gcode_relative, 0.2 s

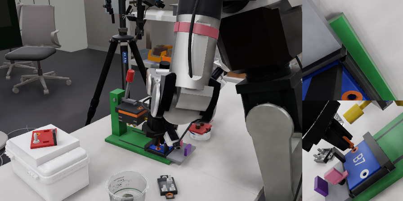R 234 -133 104, -4 96 -26, 77 -13 -62, 40. L 215 78 64, 16 -8 -98, 43 90 0, 12. Camera -308 795 590, 56 -73 -39, -79 -61 0

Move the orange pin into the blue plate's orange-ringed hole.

T1 G91 G1 X0.0 Y0.0 Z0.0 A0.0 B0.0 C0.0 S40.4
T2 G91 G1 X0.4 Y-0.1 Z-2.9 A-0.1 B-0.5 C0.1 S0.0
